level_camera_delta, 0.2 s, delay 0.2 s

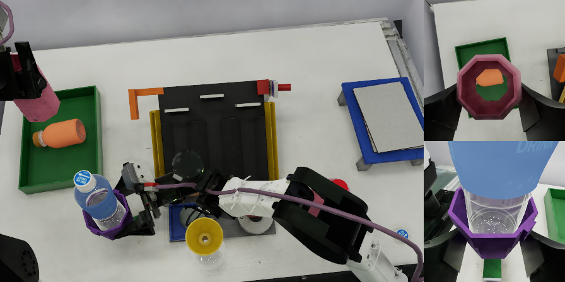R -212 762 198, -92 -1 -38, -38 2 92, 75. L -390 616 436, 4 64 77, 100 -3 -3, 76. Camera 888, -2 90 44, 100 2 0

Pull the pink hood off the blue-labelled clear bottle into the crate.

R500500500500500500460 L438586565510482506459
